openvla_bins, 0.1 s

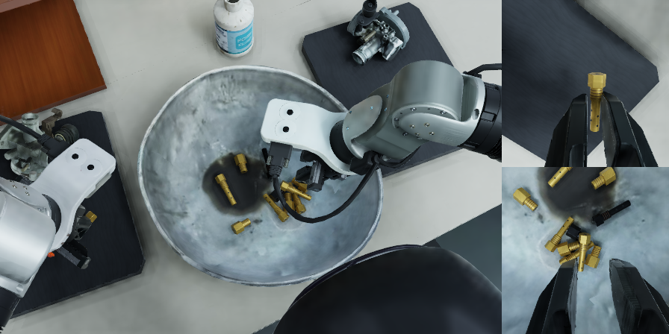R 64 2 659, -39 24 89, 23 -91 35, 23. L -195 65 628, 7 15 99, 81 57 -15, 8. Camera 690, 0 -37 -93

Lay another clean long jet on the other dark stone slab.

128 130 128 126 128 126 73 127 129 130 128 127 127 0
